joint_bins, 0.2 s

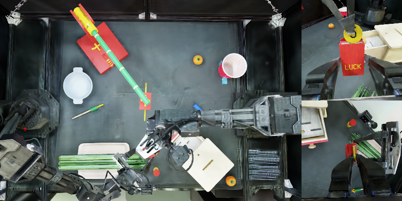R joints 2 15 -8 30 80 -136, -122 -23 202, -49 3 -87, -60 71 36, 3. L joints -43 26 12 81 73 -126, -146 1 147, 62 -73 -29, -76 -64 -1, 49. Camera -6 4 1005, 6 -2 -100, 0 -100 2

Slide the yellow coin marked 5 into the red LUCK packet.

128 128 128 128 128 128 0 128 128 127 128 128 129 23
